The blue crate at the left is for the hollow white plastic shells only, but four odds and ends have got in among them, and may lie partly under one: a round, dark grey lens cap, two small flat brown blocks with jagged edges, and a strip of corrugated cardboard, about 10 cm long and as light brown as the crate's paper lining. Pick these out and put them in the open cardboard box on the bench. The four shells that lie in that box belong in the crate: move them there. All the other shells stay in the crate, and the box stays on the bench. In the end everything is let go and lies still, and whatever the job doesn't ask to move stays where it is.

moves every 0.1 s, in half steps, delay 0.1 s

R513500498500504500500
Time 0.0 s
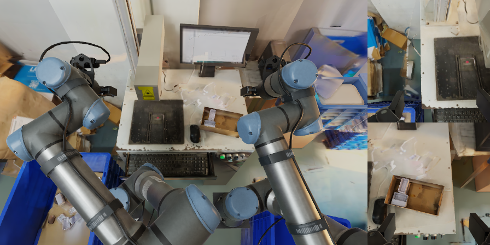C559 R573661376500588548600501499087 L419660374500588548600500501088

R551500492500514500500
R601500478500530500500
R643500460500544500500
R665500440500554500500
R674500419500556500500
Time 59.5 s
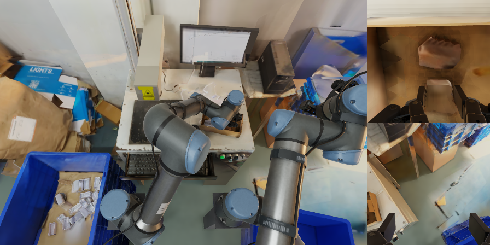C559 R627661349528588539580501441087 L570759404511598518403507523039

L498504498
hold
hold
hold
L500500500500500500514
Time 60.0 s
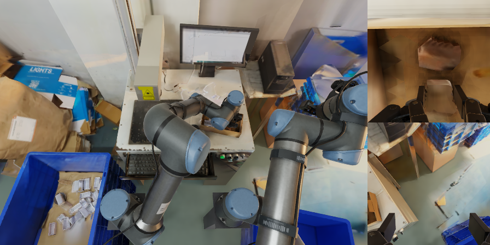C559 R627661349528588539580501441087 L570759404511598518403507523039

L500500500500500500506
L500488500500500500506
L500476500
L500464500
L502470502
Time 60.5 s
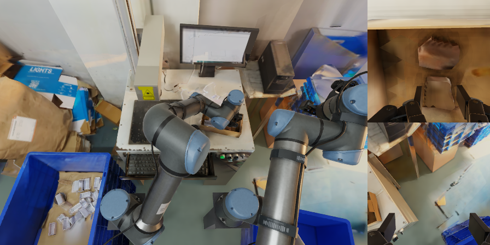C559 R627661349528588539580501441087 L570756404511598518403507523045

L502482502
L502492502
L502494502
L502494502
L500496500
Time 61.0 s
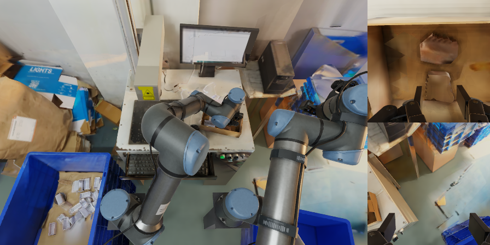C559 R627661349528588539580501441087 L570754404511598518403507523045

hold
L489496504500500502500
L464486515494500509500
L428472524487502516500
L402456529480502520500
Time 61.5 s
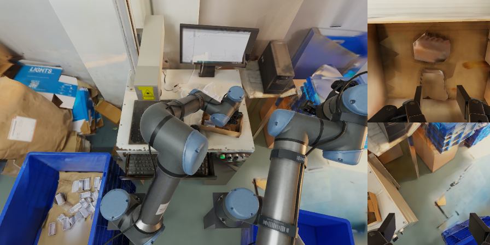C559 R627661349528588539580501441087 L564752406506599514403503523045

L395450525478502520500
L406452520480502518500
L434466511487502512500
L469484504495500505500
L491496502
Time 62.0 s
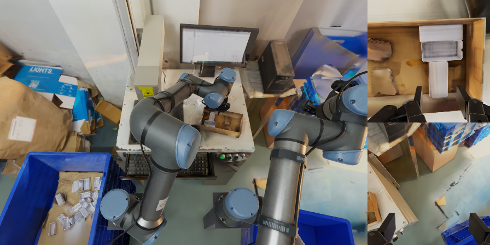C559 R627661349528588539580501441087 L546743410495600501403495524045

hold
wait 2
L498512502
L498522502
L498522502
L498524500
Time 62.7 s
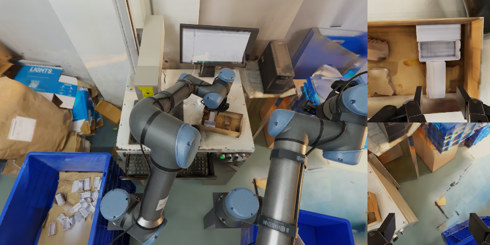C559 R627661349528588539580501441087 L546745410495600501403495524045

L498524500
L498528500
L500524500
L500524500
L500522498
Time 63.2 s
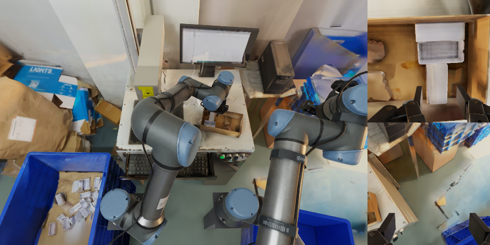C559 R627661349528588539580501441087 L546750410495600501403495524045

L498518498
L498516498
L498516500
L500516500
L500514500
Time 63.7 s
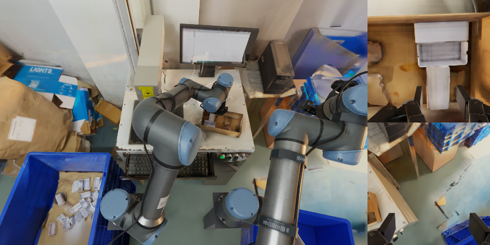C559 R627661349528588539580501441087 L546753410495600501403495524045

L500514498
L498514498
L498512498
L498510498
L500510498
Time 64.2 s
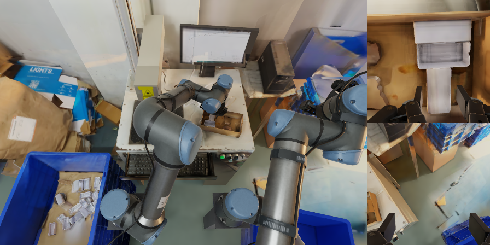C559 R627661349528588539580501441087 L546755410495600501403495524045

L500510498
L500510500
L500510500
L498510498
L498510498
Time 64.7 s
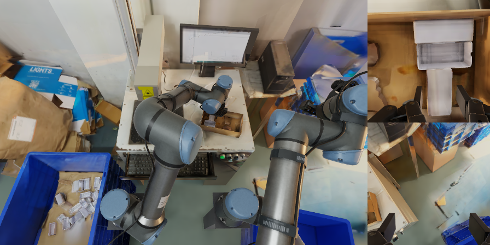C559 R627661349528588539580501441087 L546756410495600501403495524045

L498510498
L500510500
L500510500
L500510498
L500508498
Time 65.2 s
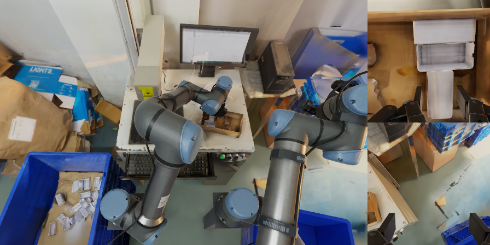C559 R627661349528588539580501441087 L546757410495600501403495524045

L498506498
L498504498
hold
hold
L500502500500502500471
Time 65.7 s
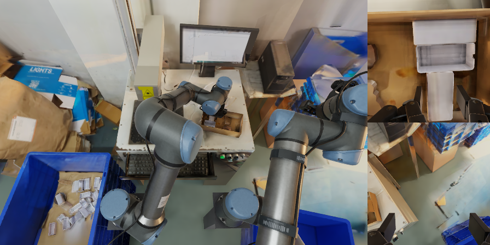C559 R627661349528588539580501441087 L546758410495600501403495524045

L500502500500502500471
L500502500500500500472
L500500500500500500485
L500500500500500500485
L500500500500500502485
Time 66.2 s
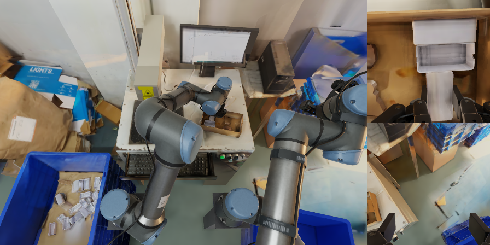C559 R627661349528588539580501441087 L546758410495600501403495525031

L500488498
L500476498
L500466498
L502460500
L500462498
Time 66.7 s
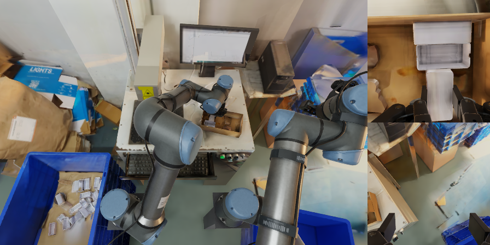C559 R627661349528588539580501441087 L546754409494600501403494524031

L502470498
L500470498
L502466500
L500460500
L502462500
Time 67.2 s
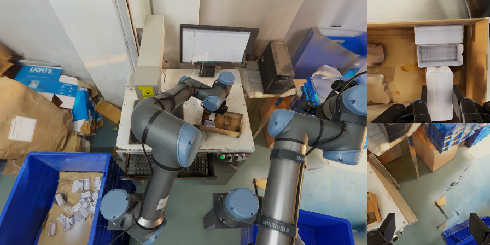C559 R627661349528588539580501441087 L546747409494600501403494524031

L500462498
L502470500
L502482500
L502492500
L500494500
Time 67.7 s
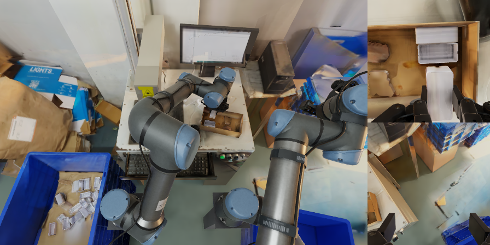C559 R627661349528588539580501441087 L546743409494600501403494524031

L500494500
L500496500
L502496500
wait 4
L498494491500502498490
L490480467500504498490
L477462432498508498490
L466448395498512498490
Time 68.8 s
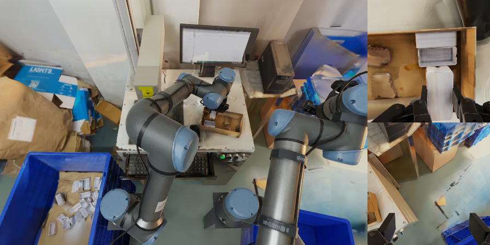C559 R627661349528588539580501441087 L544739403495600502404495526031

L453442362498516498490
L441442337498518498490
L429450320498518498490
L420464310498520498490
L413482307498520498490
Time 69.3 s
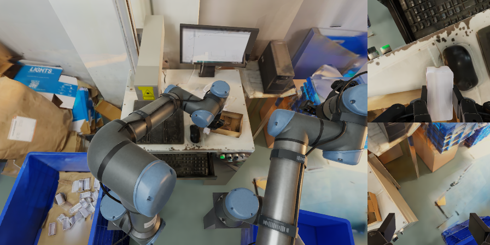C559 R627661349528588539580501441087 L530727366497600501408497539031

L412500313499520496490
L415516325499518496490
L423526347498516498490
L434532374498514498490
L448530404498510500490
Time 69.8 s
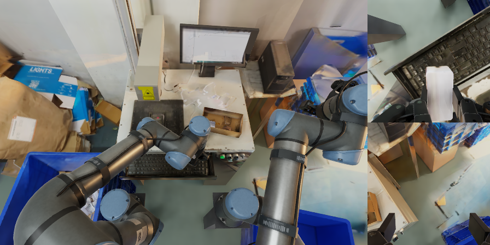C559 R627661349528588539580501441087 L511730328499600500414499552031

L469522441500508498490
L487510475
L495504495
hold
hold
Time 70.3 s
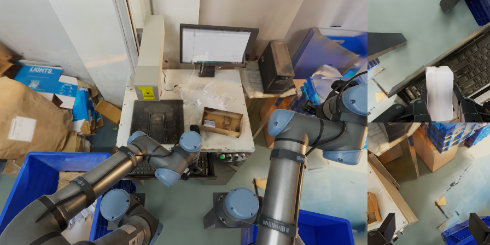C559 R627661349528588539580501441087 L507732321500600501416500555031

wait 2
L497504504498498502490
L491504516498494502490
L478506536500488500490
L462508556500482498490
L447512571500478500490
L430514582500472500490
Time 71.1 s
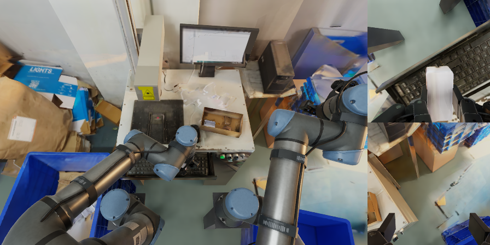C559 R627661349528588539580501441087 L501734330500600500411500546031

L414516591500468500490
L395520593500464500490
L382520590500462500490
L365522583502460500490
L350522575502456500490
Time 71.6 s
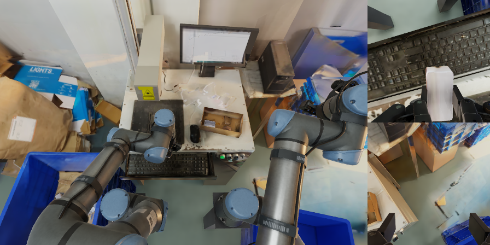C559 R627661349528588539580501441087 L476738350500600500402500519031

L338524563500456500490
L333524548500454500490
L329524528500454500490
L330522512500454500490
L331522496500456500490
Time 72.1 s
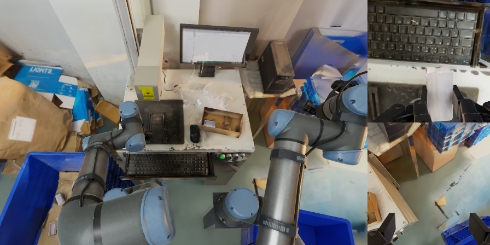C559 R627661349528588539580501441087 L438744360500600500402500482031

L340522482500458500490
L351520468500460500490
L365518460500462500490
L381516453500466500490
L397516453500468500490
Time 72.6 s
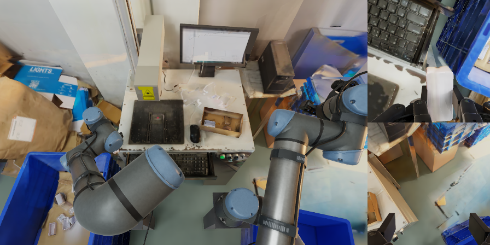C559 R627661349528588539580501441087 L405748353500600500412500452031

L416514452500474500490
L435510460500478500490
L453506468500484500490
L471504482500490500490
L487502491
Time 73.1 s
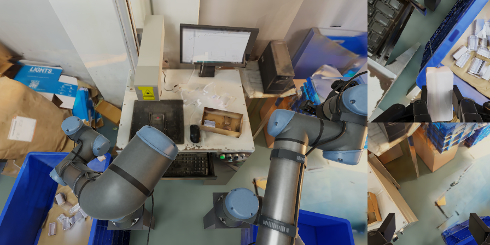C559 R627661349528588539580501441087 L390750344500600500421500438031

L496502497
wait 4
L491500502
L469504504502494502490
L431510506502488502490
L395520505502482502490
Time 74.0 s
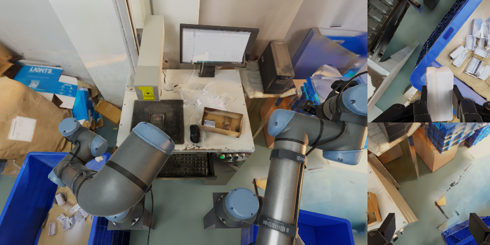C559 R627661349528588539580501441087 L385752345499600500423500436031

L362534498504478503490
L338550485504472503490
L317566469503468505490
L304584448503464505490
L301606425505464505490
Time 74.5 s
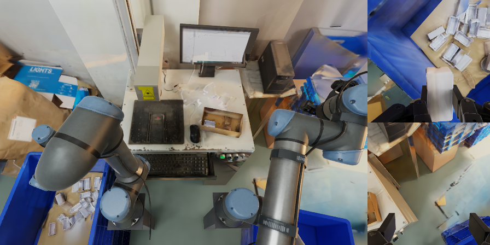C559 R627661349528588539580501441087 L347764340496600502440499420031

L308624400505462505490
L322640380503462505490
L346650364503462505490
L372658356503464505490
L399658353503466507490
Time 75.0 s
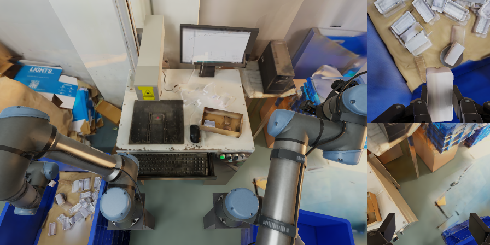C559 R627661349528588539580501441087 L311792316491600503463500407031

L426650360501470504490
L452634376501474504490
L472614396502478502490
L485586423500484502490
L493554454500490502490
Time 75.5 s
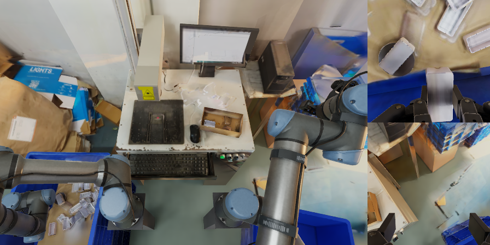C559 R627661349528588539580501441087 L297825285487599502486500401031

L498524481
L501506494
hold
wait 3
L500512500
L500524500
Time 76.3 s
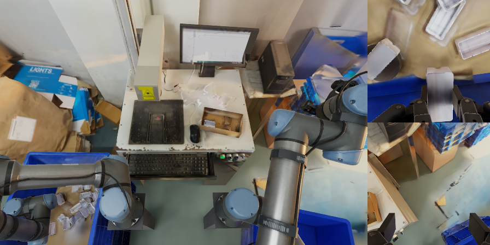C559 R627661349528588539580501441087 L296828283486599501487500401031

L500532500
L500528500
L500526500
L500522500
L500518500
